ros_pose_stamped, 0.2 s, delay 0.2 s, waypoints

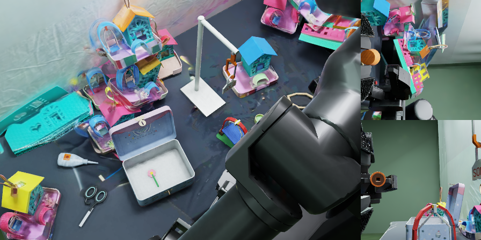R 114 -26 160, 40 91 14, 2 14 -99, 41. L 128 36 167, 20 -98 3, -98 -20 -5, 22. Camera -22 469 1084, 33 -33 -89, -70 -71 0
right_pose: {position: {x: 0.1140, y: -0.0261, z: 0.1601}, orientation: {x: -0.639, y: 0.149, z: -0.141, w: 0.742}}
right_gripper: {position: 0.0414}
left_pose: {position: {x: 0.1279, y: 0.0361, z: 0.1667}, orientation: {x: 0.529, y: -0.453, z: 0.567, w: 0.441}}
left_gripper: {position: 0.0217}

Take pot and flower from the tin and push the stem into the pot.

right_pose: {position: {x: 0.1135, y: -0.0263, z: 0.1597}, orientation: {x: -0.638, y: 0.150, z: -0.141, w: 0.742}}
right_gripper: {position: 0.0424}
left_pose: {position: {x: 0.1325, y: 0.0360, z: 0.1686}, orientation: {x: 0.530, y: -0.451, z: 0.569, w: 0.438}}
left_gripper: {position: 0.0151}
